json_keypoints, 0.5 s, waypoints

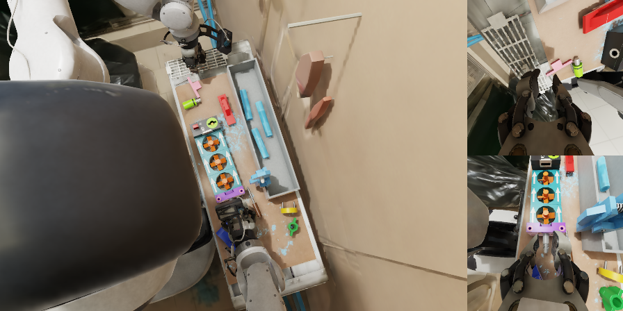R 227 -14 64, -7 82 -57, 100 8 0, 25. L 221 419 64, 3 -20 -98, -27 -95 18, 22. Camera 216 -62 1056, 5 18 -98, 97 -25 0
{"right": {"points": [234.7, -112.0, 131.8, 204.4, -15.4, 63.5, 249.3, -11.8, 63.6]}, "left": {"points": [217.6, 442.9, 181.3, 215.1, 399.4, 67.6, 226.3, 438.8, 59.9]}}

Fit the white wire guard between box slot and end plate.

{"right": {"points": [234.5, -112.0, 131.8, 203.9, -15.5, 63.5, 249.7, -11.8, 63.6]}, "left": {"points": [227.8, 453.7, 183.3, 228.4, 431.1, 63.5, 227.9, 474.1, 63.1]}}
